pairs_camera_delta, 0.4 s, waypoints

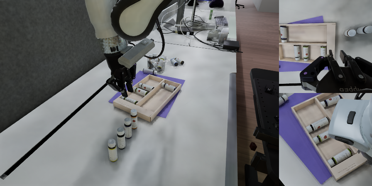R -44 -6 676, 19 79 59, -56 58 -59, 29. Camera 478, 0 -83 -55

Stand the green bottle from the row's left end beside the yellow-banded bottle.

position x=+3 y=-3 z=+86 rotation rx=-17.7 ry=+6.0 rz=-8.1 grip=+1
